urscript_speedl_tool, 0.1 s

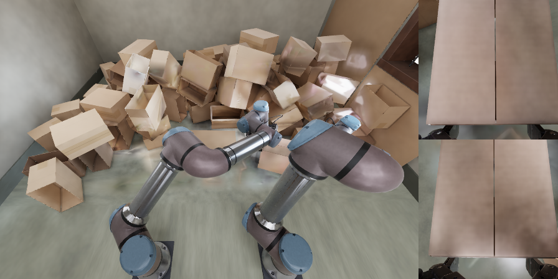R 572 850 599, -19 98 7, 35 0 94, 87. L 311 856 695, 19 98 -7, -35 0 -94, 88. Camera 1046, -2 75 66, 100 3 0

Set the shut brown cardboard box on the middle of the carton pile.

speedl(in_tool([0.058, 0.007, 0.012, 0.00, 0.00, 0.00]), a=5) # right
rq_move(1) # right
speedl(in_tool([-0.059, -0.007, -0.011, 0.00, 0.00, 0.00]), a=5) # left
rq_move(0) # left
